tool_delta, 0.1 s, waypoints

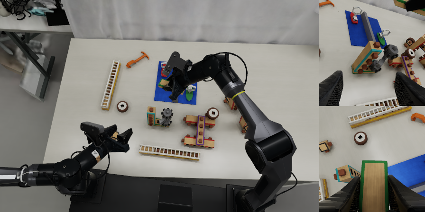R 45 700 387, -56 81 16, 39 9 92, 31. L -117 733 223, 52 48 70, 84 -42 -34, 62. Camera 950, 2 92 39, 100 -2 0

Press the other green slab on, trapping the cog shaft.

R520458487510510480469 L499500500500500500501
